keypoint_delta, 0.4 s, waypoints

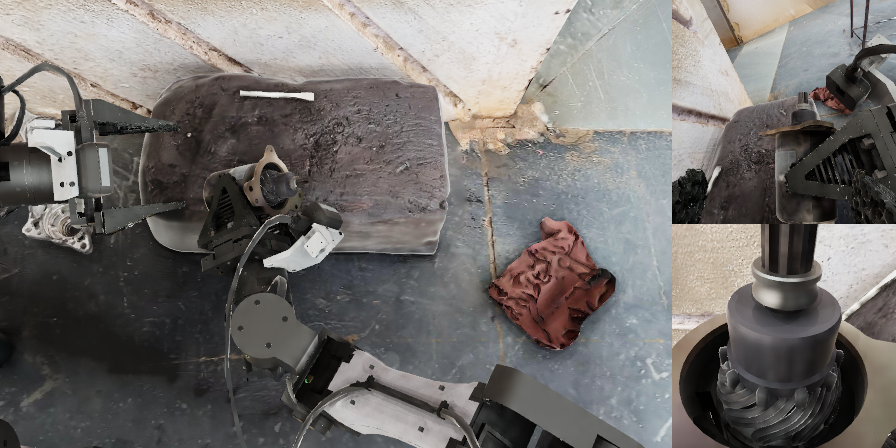R -80 654 285, -21 0 98, 56 82 12, 55. L -143 571 275, 96 22 18, 10 33 -94, 73. Camera 871, 3 93 36, 100 -3 0

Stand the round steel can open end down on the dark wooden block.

R503469500537494501480431497 L501498497500497502501506495
